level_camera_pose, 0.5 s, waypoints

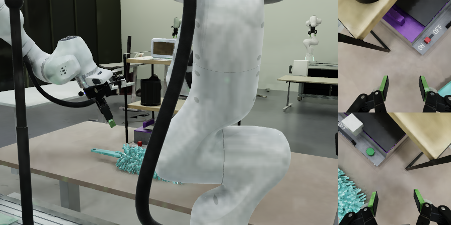R 136 332 1183, 1 89 46, 92 -19 35, 75. L -218 346 1371, 34 91 24, 33 13 -94, 63. Camera 458, 0 22 98, 100 0 0
R534583546501589546592481535075 L445587593534591524533513406063

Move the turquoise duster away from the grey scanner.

R532575543491598520560489579076 L450586571515599505480509402056
